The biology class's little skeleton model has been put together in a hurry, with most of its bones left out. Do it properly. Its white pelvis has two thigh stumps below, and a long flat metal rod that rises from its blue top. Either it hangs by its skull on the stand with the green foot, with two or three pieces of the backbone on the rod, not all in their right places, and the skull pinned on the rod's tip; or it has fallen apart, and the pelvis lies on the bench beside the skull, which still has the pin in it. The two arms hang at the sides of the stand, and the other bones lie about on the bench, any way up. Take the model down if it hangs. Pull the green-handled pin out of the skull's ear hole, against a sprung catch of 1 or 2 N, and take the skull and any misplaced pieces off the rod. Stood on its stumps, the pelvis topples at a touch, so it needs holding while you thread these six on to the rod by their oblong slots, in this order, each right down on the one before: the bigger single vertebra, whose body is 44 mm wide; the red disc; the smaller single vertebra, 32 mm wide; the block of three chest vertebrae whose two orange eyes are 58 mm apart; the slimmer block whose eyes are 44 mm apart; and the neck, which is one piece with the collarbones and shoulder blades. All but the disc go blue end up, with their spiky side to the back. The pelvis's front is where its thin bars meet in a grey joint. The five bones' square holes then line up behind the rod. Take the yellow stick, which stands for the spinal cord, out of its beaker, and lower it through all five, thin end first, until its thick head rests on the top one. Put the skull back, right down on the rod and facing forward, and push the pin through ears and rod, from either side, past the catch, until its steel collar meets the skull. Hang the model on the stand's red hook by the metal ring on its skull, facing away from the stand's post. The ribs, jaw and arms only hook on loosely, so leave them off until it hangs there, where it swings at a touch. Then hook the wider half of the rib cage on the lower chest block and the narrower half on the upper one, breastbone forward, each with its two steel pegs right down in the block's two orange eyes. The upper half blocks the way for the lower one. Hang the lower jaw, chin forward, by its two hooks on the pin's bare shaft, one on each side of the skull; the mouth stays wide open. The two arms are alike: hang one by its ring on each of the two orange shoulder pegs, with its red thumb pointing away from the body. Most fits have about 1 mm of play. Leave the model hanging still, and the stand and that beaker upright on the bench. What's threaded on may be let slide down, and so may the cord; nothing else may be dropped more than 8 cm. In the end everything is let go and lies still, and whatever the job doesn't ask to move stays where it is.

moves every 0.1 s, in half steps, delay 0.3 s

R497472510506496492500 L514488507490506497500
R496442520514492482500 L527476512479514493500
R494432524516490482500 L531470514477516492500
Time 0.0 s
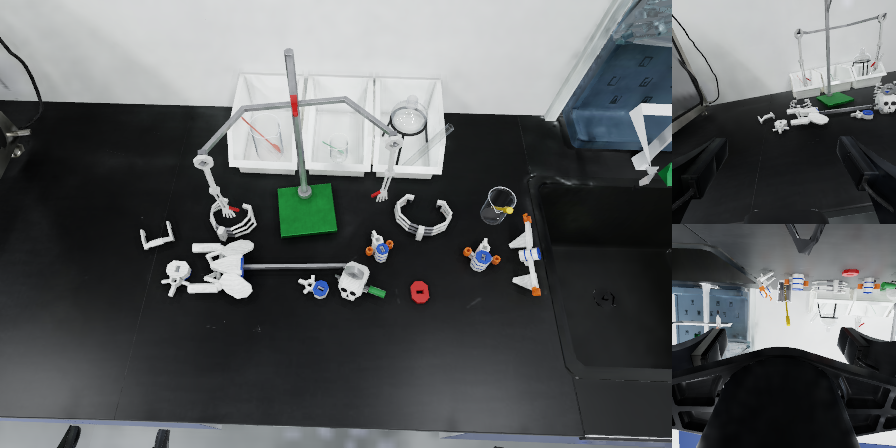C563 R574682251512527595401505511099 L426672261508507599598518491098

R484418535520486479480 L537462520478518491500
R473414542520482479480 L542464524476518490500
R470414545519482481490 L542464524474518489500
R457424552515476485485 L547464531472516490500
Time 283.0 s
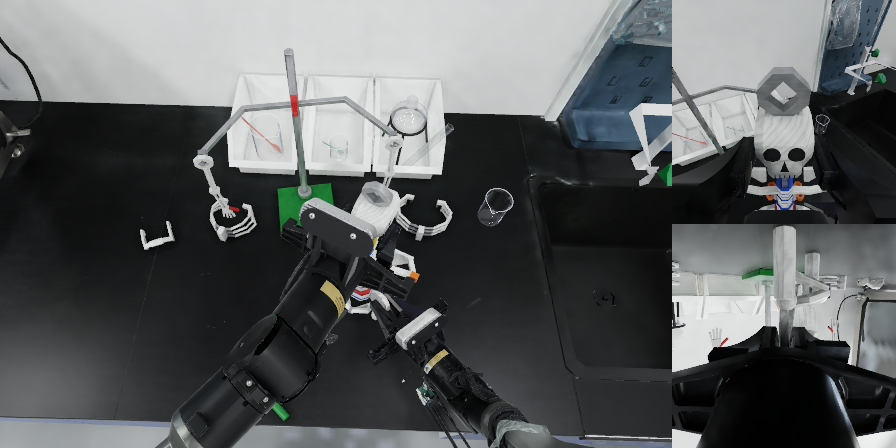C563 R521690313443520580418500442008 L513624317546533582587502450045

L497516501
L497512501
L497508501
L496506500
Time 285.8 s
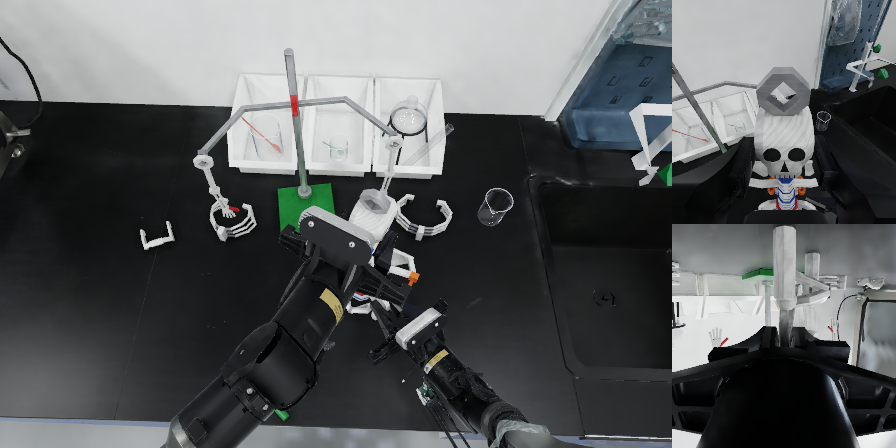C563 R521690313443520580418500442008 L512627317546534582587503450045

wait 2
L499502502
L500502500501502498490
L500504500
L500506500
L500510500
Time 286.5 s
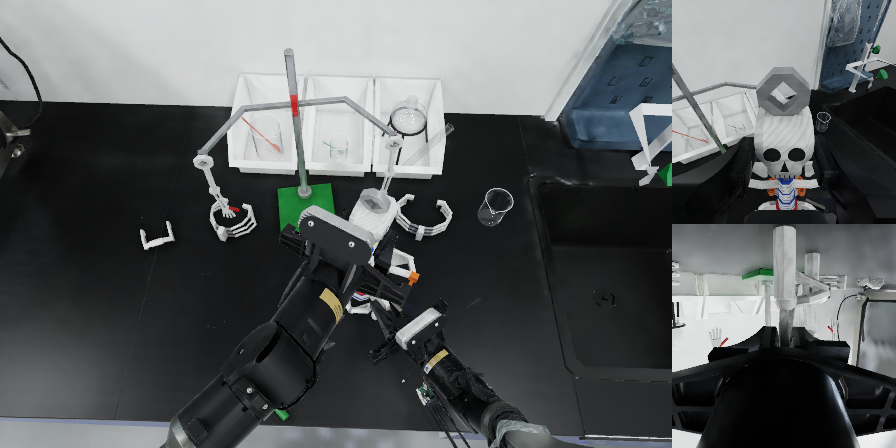C563 R521690313443520580418500442008 L512627317546533582587503450045

L500512500
L500514500
L502516501
L502520501
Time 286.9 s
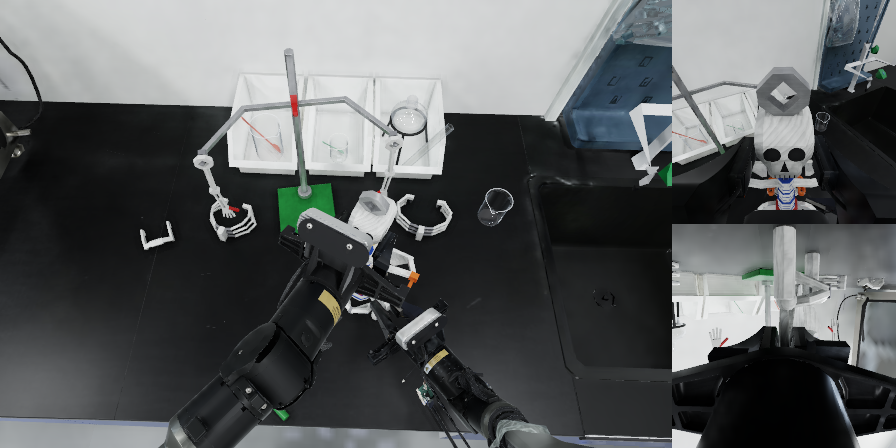C563 R521690313443520580418500442008 L512628317547533582586503449045

L501520503
L501520503
L501520503
L501520503494500503490
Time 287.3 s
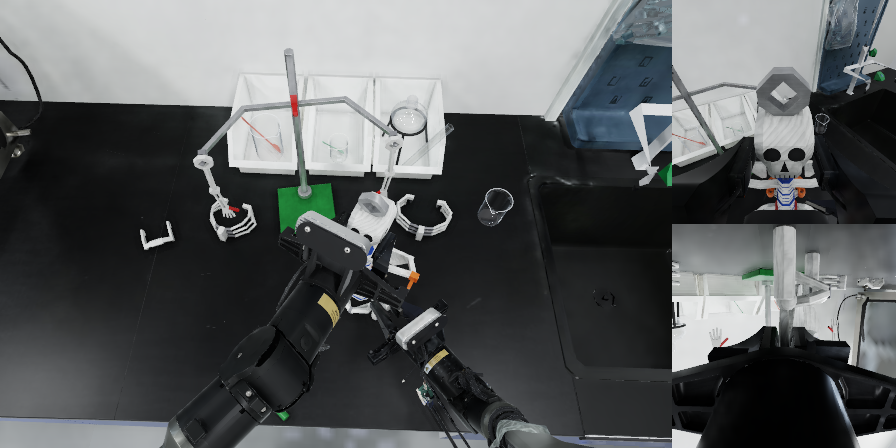C563 R521690313443520580418500442008 L512628316548531582586503449045

L501518503494498503490
L501518503495498504490
L499518502
L499516502
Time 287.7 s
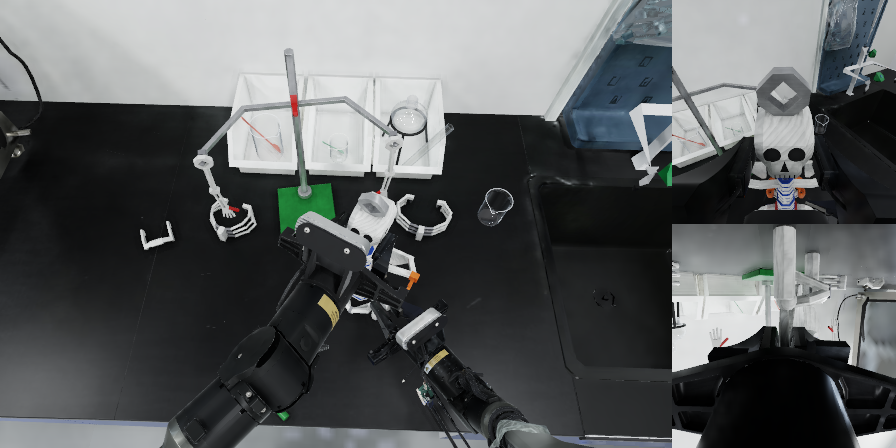C563 R521690313443520580418500442008 L512628316548530582586503449045

L499514502
L499514502
L499512502
L501508503
L501506503
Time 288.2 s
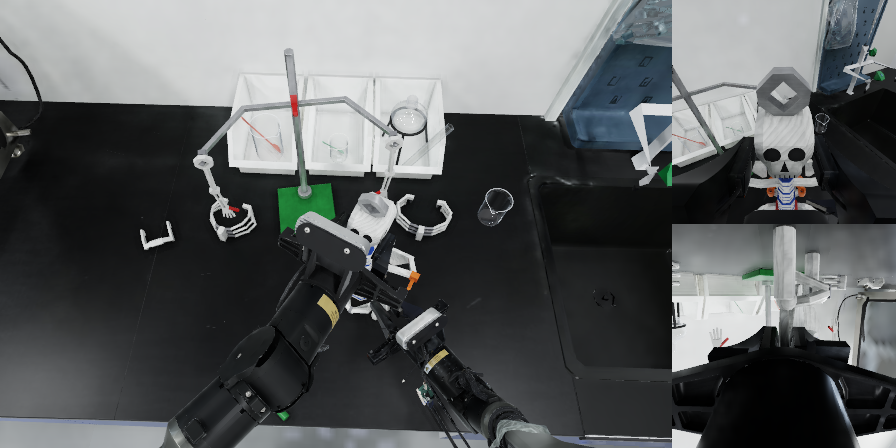C563 R521690313443520580418500442008 L512628316548531582586503449045

L501506503
L501504503
L501504503
L501504503
hold
L498494499
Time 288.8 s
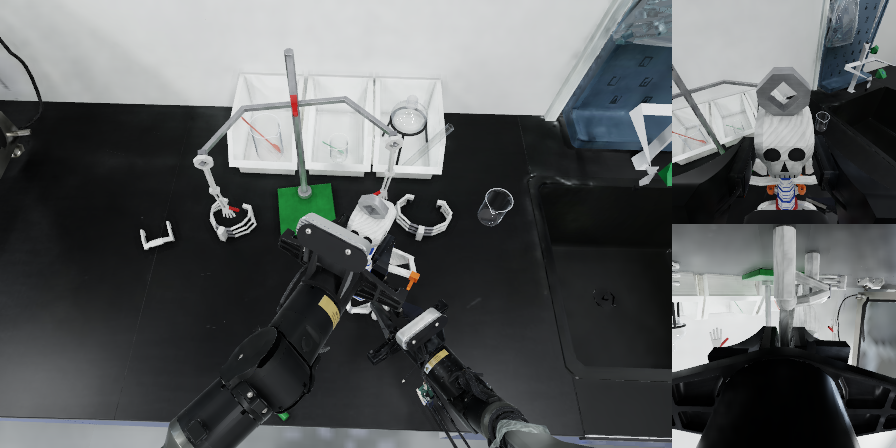C563 R521690313443520580418500442008 L512629316547532582586503449045

L499488497
L499488497
L498498499
L500506500501502498490
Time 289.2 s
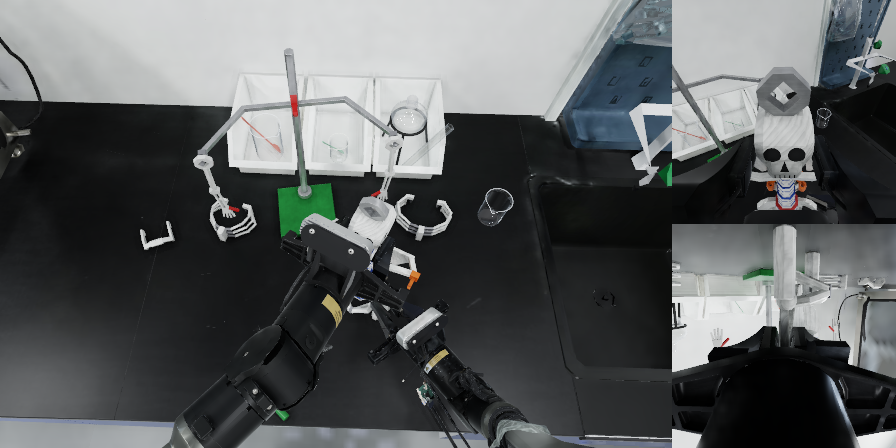C563 R521690313444520580418500442008 L513631317546534582586503450045

L502510501
L502506501
hold
L502500501504504497490
L502504501504504497490
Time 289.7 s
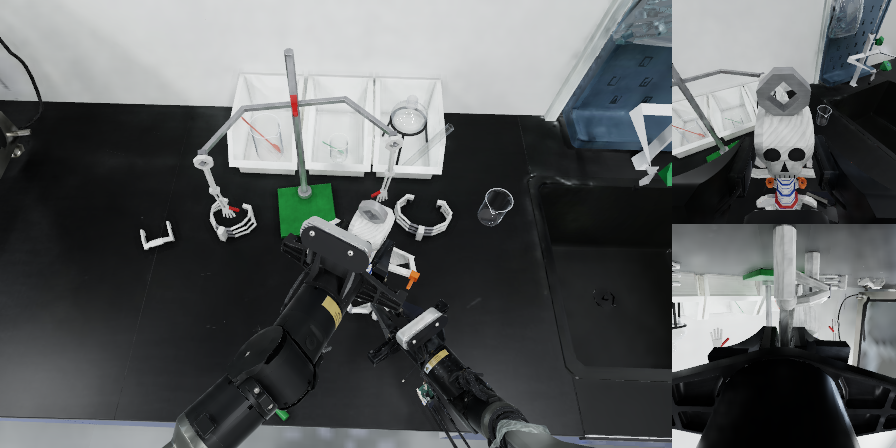C563 R521690313444520580418500442008 L512634317546535581587503450045

L502506501
hold
L501494498
L501490498
